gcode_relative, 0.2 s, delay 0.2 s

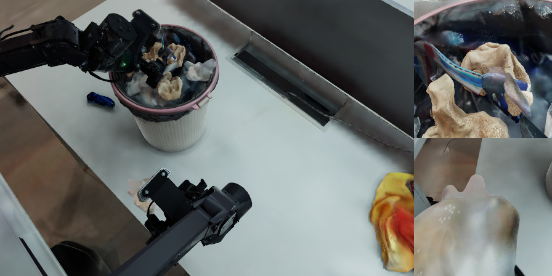R 339 -146 144, -19 74 -64, 98 16 -11, 57. L 538 104 247, 74 7 -67, 9 -100 0, 79. Camera 269 -379 866, 32 35 -88, 74 -67 0

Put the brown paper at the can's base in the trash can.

T1 G91 G1 X0.0 Y0.0 Z0.0 A0.0 B0.0 C0.0 S16.5
T2 G91 G1 X-9.6 Y0.1 Z13.3 A0.3 B-1.2 C0.0 S80.3
